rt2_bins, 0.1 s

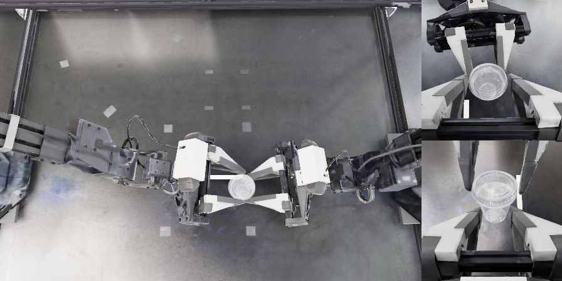R -35 -74 60, -8 94 -33, 100 8 0, 32. L -35 -58 97, -7 -89 -45, -100 7 1, 49. Camera -172 -11 774, 31 1 -95, 0 -100 -1

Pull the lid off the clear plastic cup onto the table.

0 128 128 128 128 128 128 135 128 128 128 128 128 128 61
